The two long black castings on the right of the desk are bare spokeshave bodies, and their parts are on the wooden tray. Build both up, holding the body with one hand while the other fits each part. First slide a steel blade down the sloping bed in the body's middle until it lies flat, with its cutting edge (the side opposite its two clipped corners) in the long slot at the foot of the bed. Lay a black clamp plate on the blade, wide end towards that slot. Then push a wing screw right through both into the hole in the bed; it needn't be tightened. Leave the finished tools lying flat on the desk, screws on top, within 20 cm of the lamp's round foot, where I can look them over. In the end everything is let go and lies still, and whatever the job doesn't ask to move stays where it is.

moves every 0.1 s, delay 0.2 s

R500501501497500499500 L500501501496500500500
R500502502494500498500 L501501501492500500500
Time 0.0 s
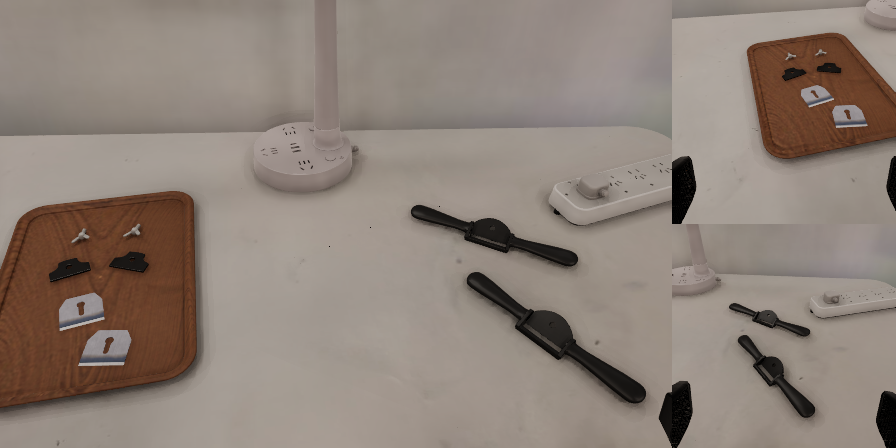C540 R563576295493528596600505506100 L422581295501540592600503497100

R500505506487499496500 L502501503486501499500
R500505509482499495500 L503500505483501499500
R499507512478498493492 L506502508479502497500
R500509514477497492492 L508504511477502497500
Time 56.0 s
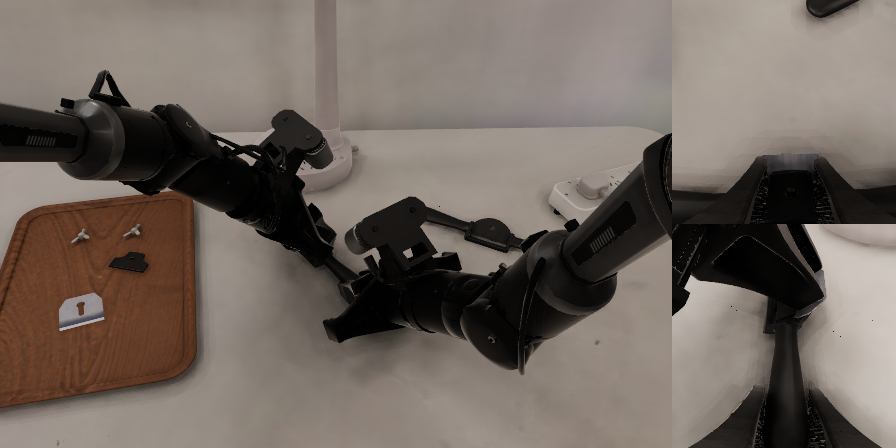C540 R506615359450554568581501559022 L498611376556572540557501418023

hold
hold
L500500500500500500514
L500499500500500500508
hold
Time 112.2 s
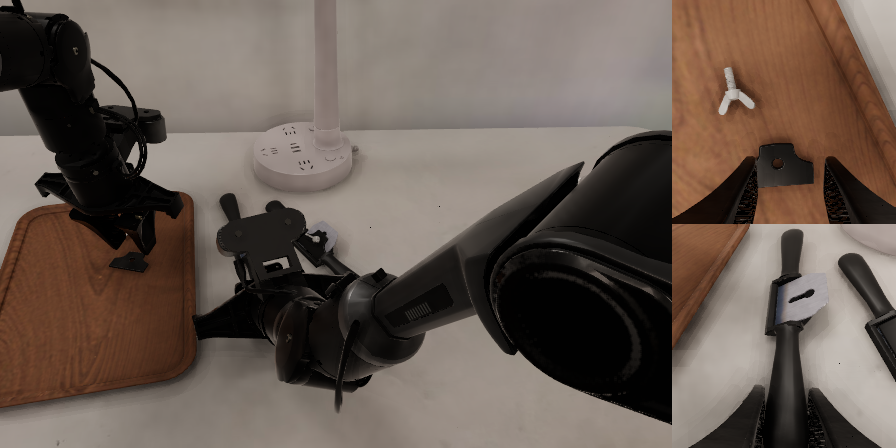C540 R480615358469553579593502536021 L443610369508599513596496471033

L497500504501496502500
L498501504501497502500
L499500504501497501500
L500498505
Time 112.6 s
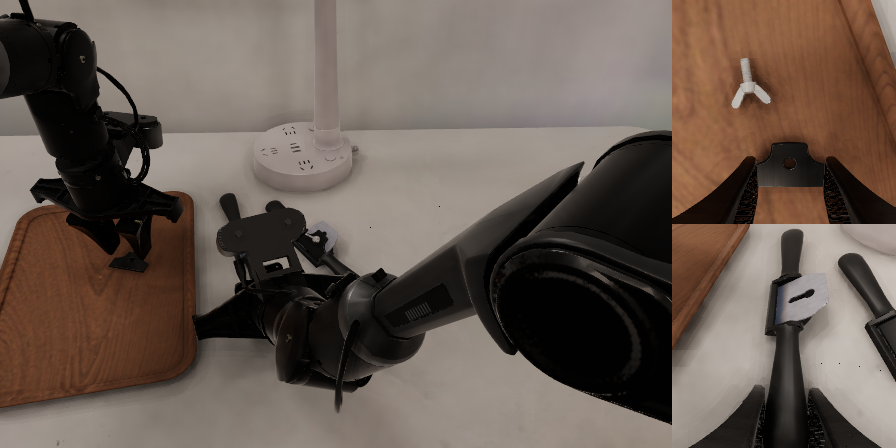C540 R480615358469553579593502536021 L442611369505599512597499476033

L501496505
L501495505
L500494505
L501494505
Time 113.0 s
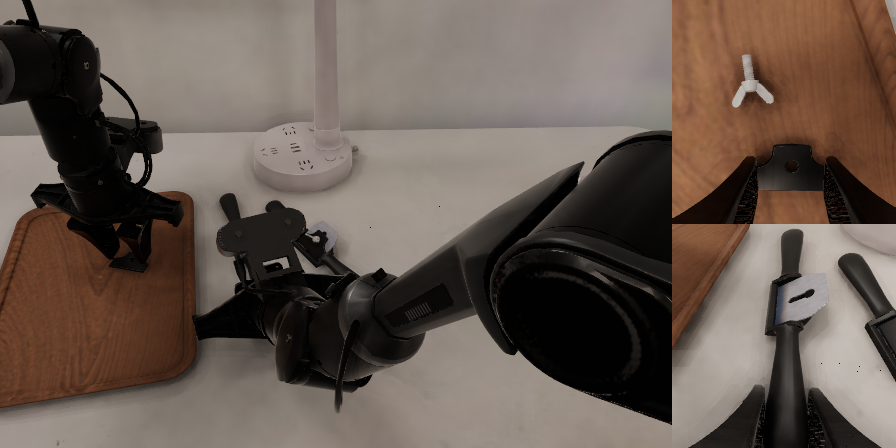C540 R480615358469553579593502536021 L442613369504599512597499478033

L500495504
L500497503
L500498501
hold
hold
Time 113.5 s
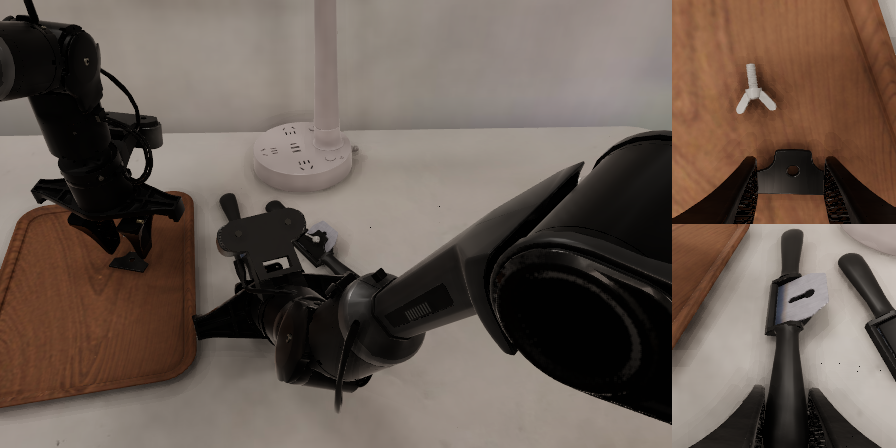C540 R480615358469553579593502536021 L442612370504599513598499478033

hold
L501502502500501500500
L502505503500502501500
L503507504
L502507502499502500500
L501509501
L500509501
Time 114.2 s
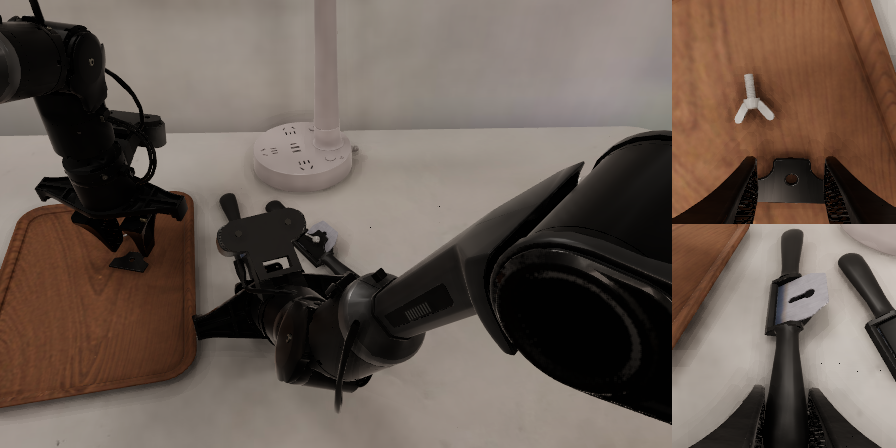C540 R480615358469553579593502536021 L442612371503599514597500477033

L500508500
L500507501
L500505501
L500504502
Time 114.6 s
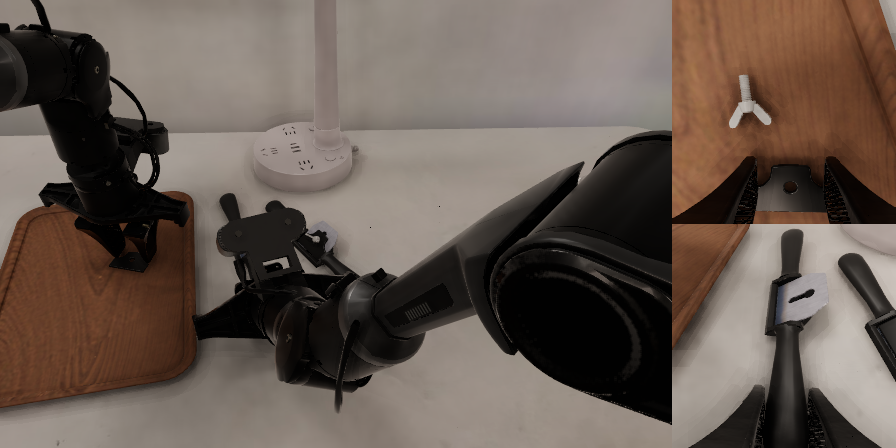C540 R480615358469553579593502536021 L442614371503599513597500477033

L500504501
L500504501
L500504501
L499504501500501500495
L499503500500501500495
L500502499500501500495
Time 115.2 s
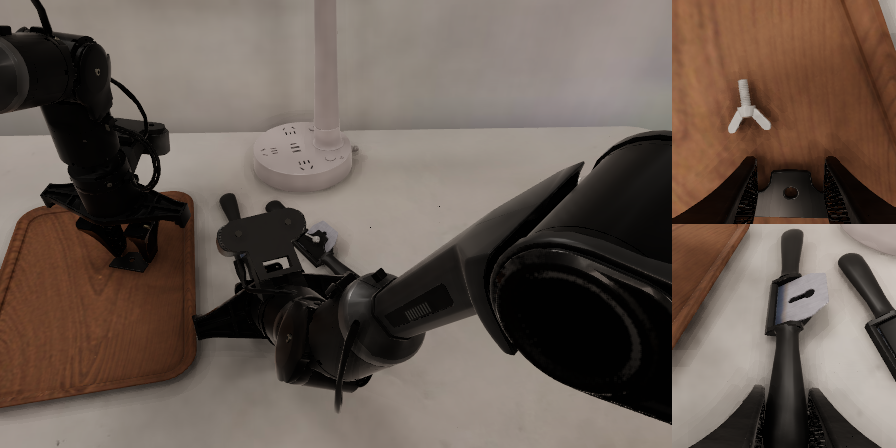C540 R480615358469553579593502536021 L442615371503599513597500477032

L500501499500500500495
L500501499500500500495
L500501498499500500495
L500501498499500500495
